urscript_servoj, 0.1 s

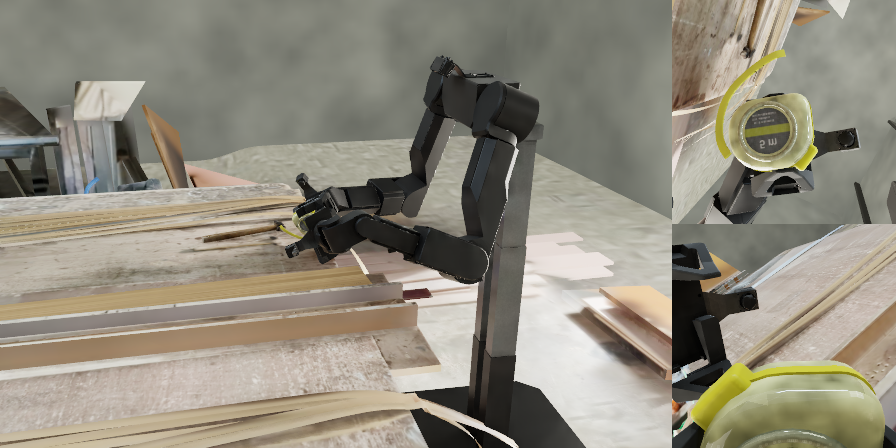R joints -16 9 22 -83 -55 32 30, 569 24 208, 46 89 -1, 77 -40 -50, 63. L joints 22 -18 -1 91 98 46 -77, 575 150 226, 24 -94 -24, 39 -14 91, 98. Torso joints 0. Base. Camera 774 1685 803, -16 -93 -34, -99 17 0
servoj([-0.2867, 0.1589, 0.3862, -1.4565, -0.9601, 0.5538, 0.5234]) # right
rq_move(94) # right
servoj([0.3910, -0.3156, -0.0227, 1.5954, 1.7169, 0.8034, -1.3523]) # left
rq_move(4) # left
set_torso([0.000])
set_base([0.000, 0.000, 0.0000])

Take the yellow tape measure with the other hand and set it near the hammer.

servoj([-0.2791, 0.2407, 0.3377, -1.5544, -1.0024, 0.3688, 0.7137]) # right
rq_move(200) # right
servoj([0.4001, -0.3649, -0.0222, 1.5520, 1.7347, 0.7787, -1.3716]) # left
rq_move(0) # left
set_base([0.000, 0.000, 0.0003])
